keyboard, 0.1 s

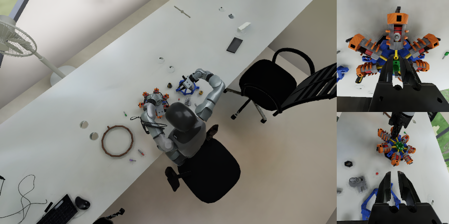R 74 1088 521, -70 63 -32, -64 -38 67, 13. L -91 1151 406, -13 99 3, -93 -11 -34, 14. Camera 1235, -1 95 30, 100 1 0

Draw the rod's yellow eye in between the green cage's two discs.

L> f2
